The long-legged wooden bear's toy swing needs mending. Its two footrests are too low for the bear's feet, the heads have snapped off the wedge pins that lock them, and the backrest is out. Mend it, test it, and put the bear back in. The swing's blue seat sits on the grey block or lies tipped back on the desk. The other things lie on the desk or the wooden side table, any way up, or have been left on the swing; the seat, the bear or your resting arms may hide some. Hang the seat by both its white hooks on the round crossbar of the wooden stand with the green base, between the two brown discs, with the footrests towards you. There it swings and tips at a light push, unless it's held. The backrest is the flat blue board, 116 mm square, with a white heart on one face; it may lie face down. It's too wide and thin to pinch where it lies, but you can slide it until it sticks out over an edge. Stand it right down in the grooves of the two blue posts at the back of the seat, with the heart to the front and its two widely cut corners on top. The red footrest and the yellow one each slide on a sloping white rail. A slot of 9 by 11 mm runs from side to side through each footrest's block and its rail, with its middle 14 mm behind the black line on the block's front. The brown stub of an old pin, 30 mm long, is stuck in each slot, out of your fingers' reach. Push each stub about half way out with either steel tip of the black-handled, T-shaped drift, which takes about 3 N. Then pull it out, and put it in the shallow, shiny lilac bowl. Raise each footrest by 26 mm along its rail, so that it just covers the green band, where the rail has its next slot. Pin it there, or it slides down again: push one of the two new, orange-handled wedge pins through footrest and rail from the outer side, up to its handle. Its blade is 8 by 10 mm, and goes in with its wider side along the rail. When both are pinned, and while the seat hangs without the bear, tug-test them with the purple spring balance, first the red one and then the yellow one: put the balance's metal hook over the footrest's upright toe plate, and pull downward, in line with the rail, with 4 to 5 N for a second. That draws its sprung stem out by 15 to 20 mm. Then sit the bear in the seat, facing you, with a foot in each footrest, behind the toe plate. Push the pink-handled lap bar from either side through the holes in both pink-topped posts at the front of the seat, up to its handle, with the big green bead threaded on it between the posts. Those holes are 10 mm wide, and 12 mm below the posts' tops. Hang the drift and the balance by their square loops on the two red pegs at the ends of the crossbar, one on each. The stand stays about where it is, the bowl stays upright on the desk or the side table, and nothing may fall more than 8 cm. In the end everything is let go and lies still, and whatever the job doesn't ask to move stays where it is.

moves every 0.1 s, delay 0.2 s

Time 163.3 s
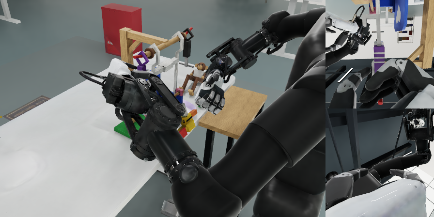C534 R533600429500434425451565442040e599584502 L485590434557512581419495558017e516592325

L502501501500500500489
L502501501500501500489
hold
hold
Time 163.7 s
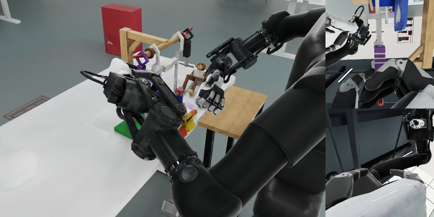C534 R533600429500434425451565442040e599584502 L486591434557513581419495558017e517593325

hold
hold
R498502490502500503500 L499496499
R496504480503499506500 L498492498
R497503476502497507500 L493490491
